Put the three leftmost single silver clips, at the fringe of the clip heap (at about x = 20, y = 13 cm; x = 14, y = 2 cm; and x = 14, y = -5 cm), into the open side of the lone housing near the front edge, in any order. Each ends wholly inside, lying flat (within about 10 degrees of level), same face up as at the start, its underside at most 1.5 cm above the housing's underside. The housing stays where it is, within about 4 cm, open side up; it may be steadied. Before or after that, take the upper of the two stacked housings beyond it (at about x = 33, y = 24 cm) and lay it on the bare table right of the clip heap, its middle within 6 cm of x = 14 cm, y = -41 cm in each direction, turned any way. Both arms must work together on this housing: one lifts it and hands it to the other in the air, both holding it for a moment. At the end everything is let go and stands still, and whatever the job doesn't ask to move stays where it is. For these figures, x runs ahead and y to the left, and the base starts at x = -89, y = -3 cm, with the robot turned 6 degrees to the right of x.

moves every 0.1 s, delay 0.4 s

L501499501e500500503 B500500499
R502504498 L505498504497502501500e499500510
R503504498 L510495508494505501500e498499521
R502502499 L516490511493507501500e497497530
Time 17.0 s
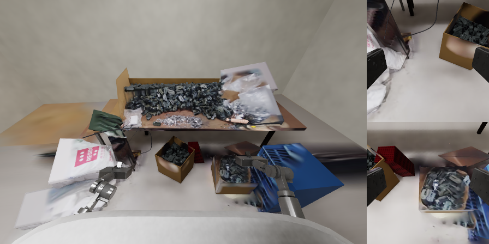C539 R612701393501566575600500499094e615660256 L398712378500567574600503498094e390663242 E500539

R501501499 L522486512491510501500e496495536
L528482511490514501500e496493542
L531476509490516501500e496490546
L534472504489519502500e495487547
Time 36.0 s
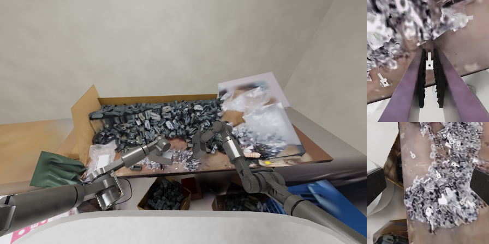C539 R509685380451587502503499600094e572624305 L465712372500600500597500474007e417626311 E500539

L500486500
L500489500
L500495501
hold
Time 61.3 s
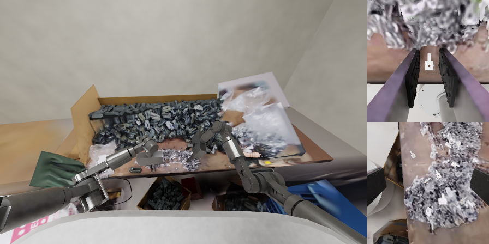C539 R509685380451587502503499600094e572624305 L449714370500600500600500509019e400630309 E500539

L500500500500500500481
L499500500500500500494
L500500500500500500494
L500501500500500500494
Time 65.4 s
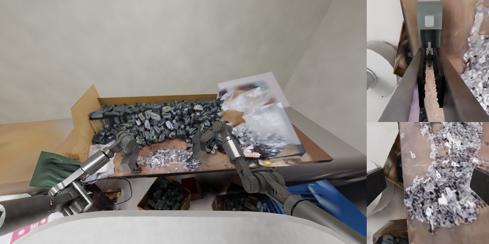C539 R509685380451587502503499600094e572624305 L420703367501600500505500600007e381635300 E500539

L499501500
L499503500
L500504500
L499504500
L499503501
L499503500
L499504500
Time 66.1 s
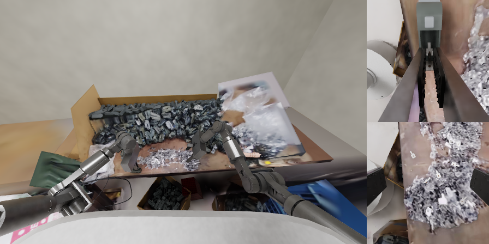C539 R509685380451587502503499600094e572624305 L420703367501600500505500600007e381635300 E500539

L500504501
L499504501
L499503500
hold
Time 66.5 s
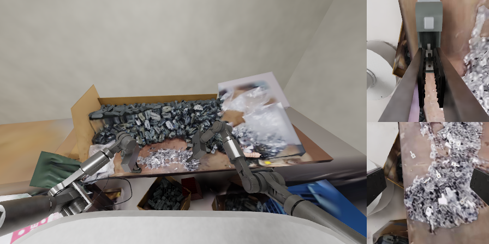C539 R509685380451587502503499600094e572624305 L420705367501600500505500600007e381635300 E500539

hold
hold
hold
L500500500500500500514
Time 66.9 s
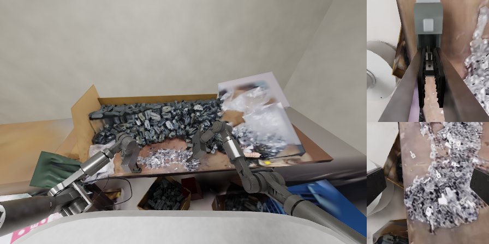C539 R509685380451587502503499600094e572624305 L420706367501600500505500600007e381635300 E500539

L500500500500500500507
hold
hold
hold
hold
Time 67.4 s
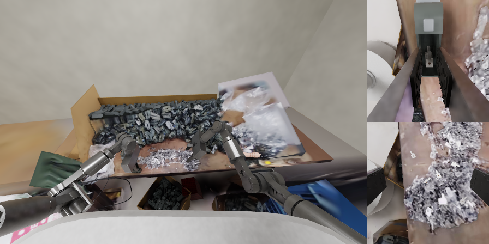C539 R509685380451587502503499600094e572624305 L420706367501600500505500600017e381636300 E500539

hold
L500494500500500500540
L500488500500500500540
L500492500500500500526
L500491500500500500505
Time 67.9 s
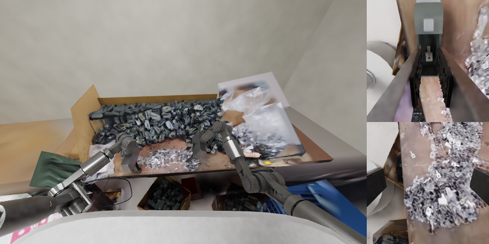C539 R509685380451587502503499600094e572624305 L420706367501600500505500600015e381635300 E500539

L500488500
L500486501
L500490500
L500496500
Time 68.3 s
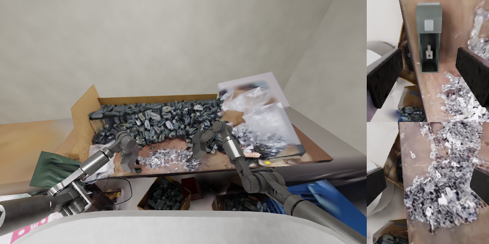C539 R509685380451587502503499600094e572624305 L419702367501600500505500600058e381635300 E500539

hold
hold
hold
L499500501e500500500
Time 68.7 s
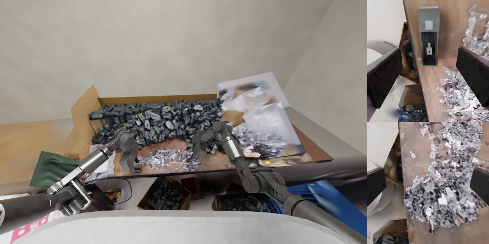C539 R509685380451587502503499600094e572624305 L419699367501600500505500600058e380634301 E500539

L497501503501503500500e498500499
L495503505503507500500e494500498
L491504508504510500500e490500496
L487504510505512501500e488500496
L485504512506515501500e486500495
L483504514506517501500e484500494
L480504515507519502500e483499493
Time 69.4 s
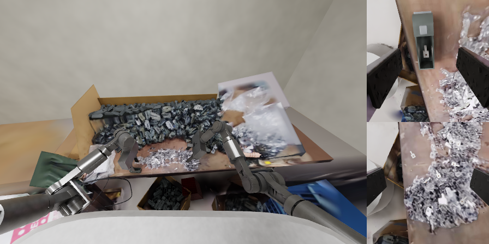C539 R509685380451587502503499600094e572624305 L417699369501600503514496599058e378634300 E500539

L479503516508521503500e481499492
L478503516508522504500e480498491
L477501517509523505500e479497491
L476500517509524505500e478497490
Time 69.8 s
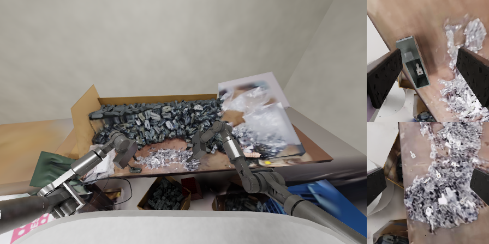C539 R509685380451587502503499600094e572624305 L412700374501599511536489593058e373634298 E500539

L476499516509524506500e478496490
L477498515509524507500e479495490
L478496514508524508500e480495491
L479495514508523509500e482495491
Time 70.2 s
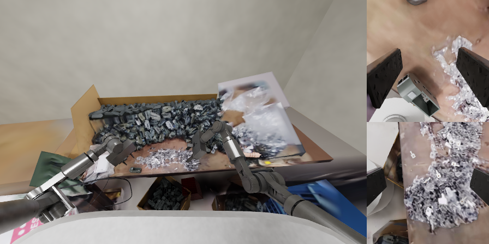C539 R509685380451587502503499600094e572624305 L403701382502597524566481573058e364633295 E500539

L480494513508521509500e482495491
L482494511508520509500e483494491
L484494510507519509500e484494492
L486495508506516508500e486495493
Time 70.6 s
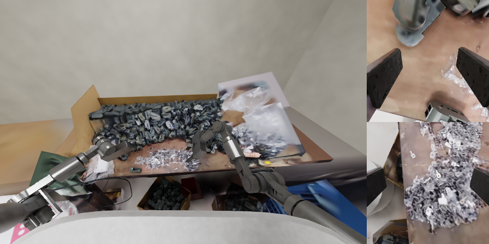C539 R509685380451587502503499600094e572624305 L394699388502593536590482541058e355631291 E500539

L489495507505514507500e489496494
L490496505504511506500e491496495
L493497504503508504500e493497496
L496498502502505502500e496498498
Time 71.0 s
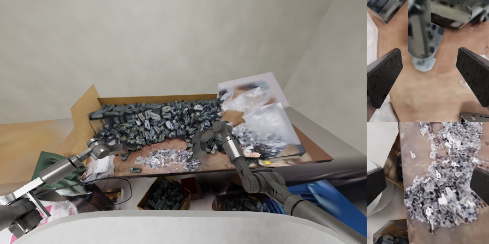C539 R509685380451587502503499600094e572624305 L387697393502589545599492511059e349629287 E500539

Le499500499
hold
hold
hold
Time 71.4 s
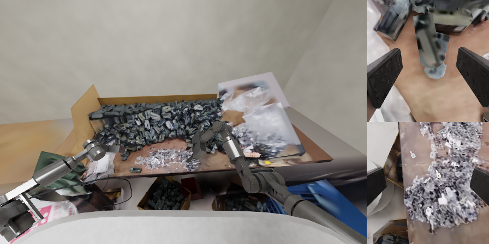C539 R509685380451587502503499600094e572624305 L384695395503586550600499495059e345627285 E500539

hold
L500501500500498500500
L501502500500495500500
L504504501500491500500
L506506502500488500500
L506509504500491500500
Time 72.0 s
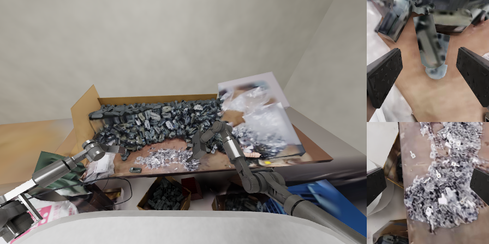C539 R509685380451587502503499600094e572624305 L383695395503586550600500495059e346627285 E500539

L503512505500494500500
L501509504500496500500
L501509504
L500511506
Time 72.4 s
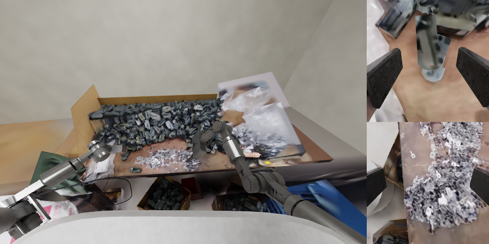C539 R509685380451587502503499600094e572624305 L385696396497586550600499508059e351631286 E500539

L500511506
L500511505
L500506503500500500460
L500502501500500500460
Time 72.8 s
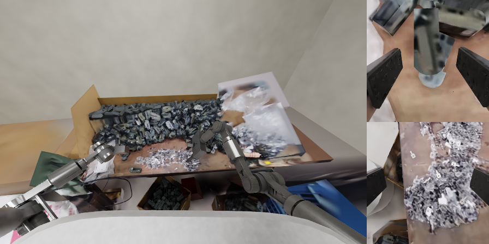C539 R509685380451587502503499600094e572624305 L385702398494586550599500512059e355633287 E500539

L500500500500499500460
L500500499500499500467
L501500500500500500467
L500501500500500500467
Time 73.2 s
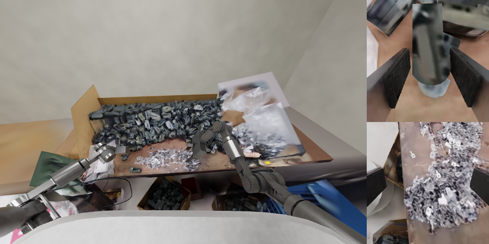C539 R509685380451587502503499600094e572624305 L385704399494586550599500512034e356633288 E500539

L500495499
L500488498
L500490498
L500490499
L501488498
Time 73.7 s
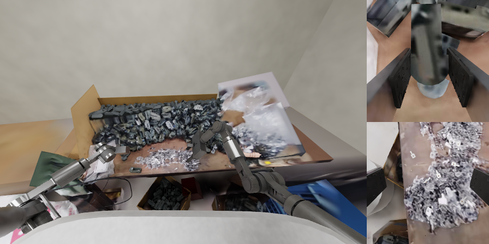C539 R509685380451587502503499600094e572624305 L385704399494587550599500513034e356633288 E500539

L500486498
L499486498
L500486498
L500487498
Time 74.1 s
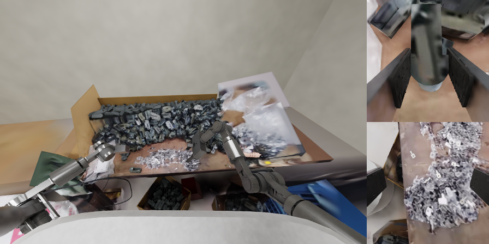C539 R509685380451587502503499600094e572624305 L386699398494586550599500512034e355632288 E500539

L500487498
L500486498
L500486499
L500488499
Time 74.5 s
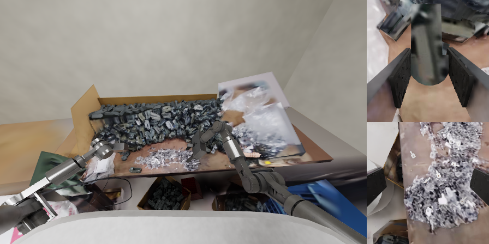C539 R509685380451587502503499600094e572624305 L386694397494587550599500512034e353631289 E500539

L500493499
hold
hold
hold
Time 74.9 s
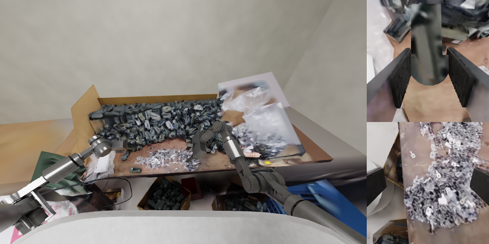C539 R509685380451587502503499600094e572624305 L386688397494587550599500512034e352630289 E500539

L502501500e502500501
L506503501499503500490e504501503
L511506501497506501490e507501505
L518508500496508501490e511502507
L524509500496511501490e513503508
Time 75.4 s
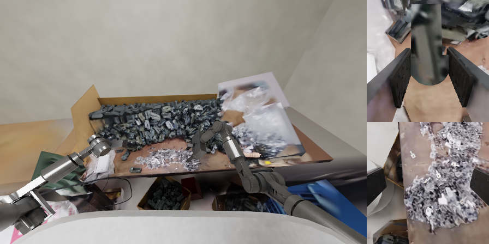C539 R509685380451587502503499600094e572624305 L386687397494586550599499513034e352629290 E500539

L529511499496513501490e515503509
L534511499495515501490e518503510
L539512499495518500490e522503512
L544511499495519500490e523503513
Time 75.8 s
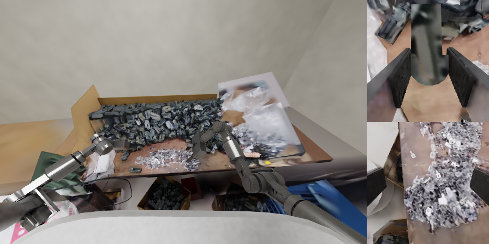C539 R509685380451587502503499600094e572624305 L392690397498589546600502500034e356630292 E500539

L548511497495521500490e526502514
L552508497496523499490e527501514
L554506495497523498490e528500514
L556504495497524498490e529498515
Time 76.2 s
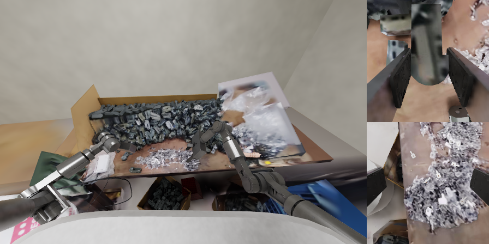C539 R509685380451587502503499600094e572624305 L405694396507592540597503478034e363631296 E500539

L558503493498525498490e531497516
L560499492499525497490e531496515
L559498491499525497490e531495514
L558495490500525496490e531494513
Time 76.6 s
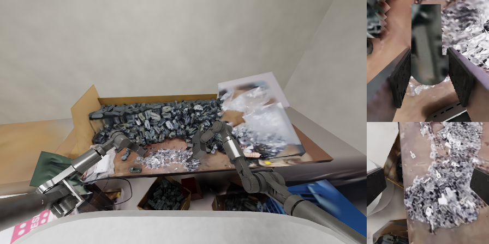C539 R509685380451587502503499600094e572624305 L427698394519593530584500446034e374631302 E500539

L556493489501525495490e529494512
L553492488502523495490e527493511
L550491488502521496490e526492510
L547491488502520496490e526492509
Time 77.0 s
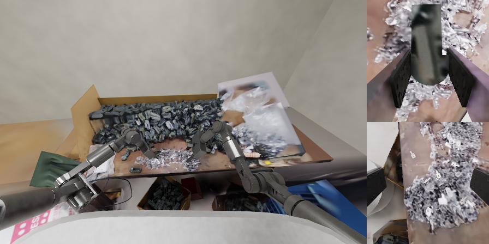C539 R509685380451587502503499600094e572624305 L454698390534593517553496415034e388629308 E500539

L543490489502518495490e523492508
L537490489502516495490e519493506
L530491491502513496490e516494504
L524493492502510497490e513496503
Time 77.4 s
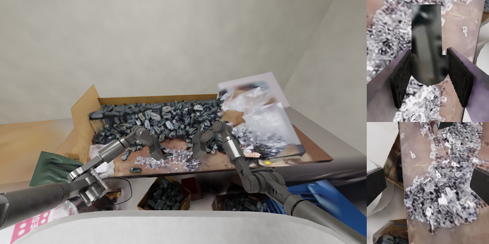C539 R509685380451587502503499600094e572624305 L475695384543590507522497403034e399626312 E500539

L518495494502508498490e509497502
L510497497501504499490e505498502
L504498499e502499501
hold
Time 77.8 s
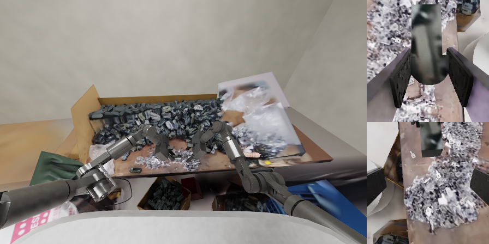C539 R509685380451587502503499600094e572624305 L488691380549587500502499400034e406624314 E500539

hold
hold
hold
R497502500500500500487
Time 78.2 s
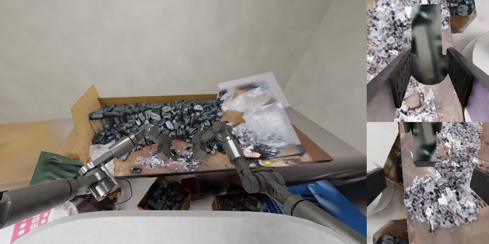C539 R509685380451587502503499600094e572624305 L490690379550587499499500400034e408623315 E500539

R494505500500499500487
R493505499500499500495
R494504500500500500478
R495504500500500500478
R495503500501500500491
R496503500
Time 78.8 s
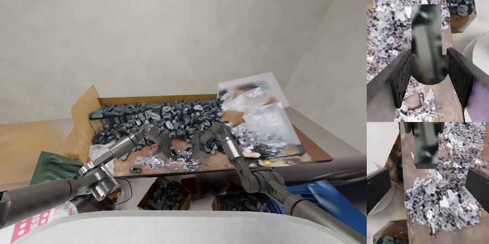C539 R507687380451587501502500600082e572624305 L490690379550587499499500400034e408623315 E500539

R496503499
R497503499
R497503500e503498503
R497503500e503498504
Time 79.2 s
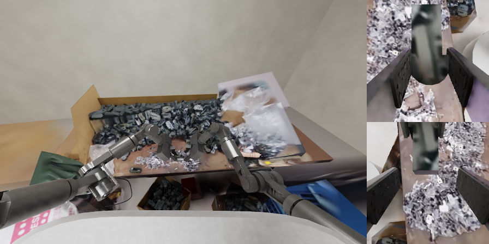C539 R505688380450587502502499600061e571623305 L490690379550587499499500400034e408623315 E500539

R498502500
R498501500500499500486
R497502500500499500486
R497502500500500500494
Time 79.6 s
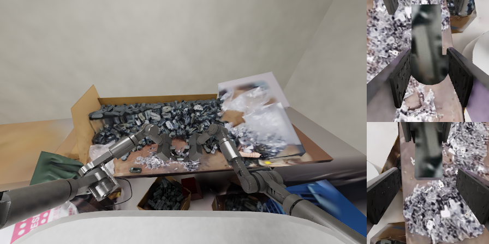C539 R502689379450587501501499600061e570623305 L490690379550587499499500400034e408623315 E500539

R497502500
R497503500
R497503500
R497502500
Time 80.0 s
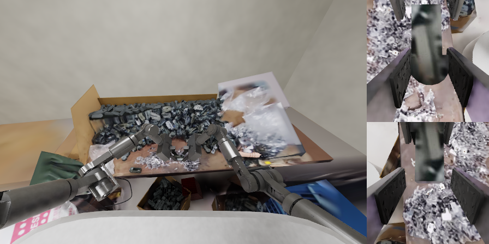C539 R502690379450587501501499600048e570623306 L490690379550587499499500400034e408623315 E500539

R498501500
R499500500500500500460
R500500500500500500460
R500500500500500500471
